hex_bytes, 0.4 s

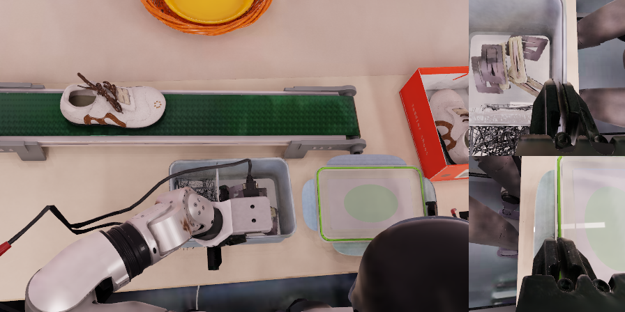R 370 802 213, -71 70 9, -5 -19 98, 2. L 104 760 199, 57 82 3, 8 -1 -100, 2. Camera 852, 11 91 40, 99 -12 0

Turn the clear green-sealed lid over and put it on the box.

8097FE7F17F28047EFFFF800800800800800800FFF
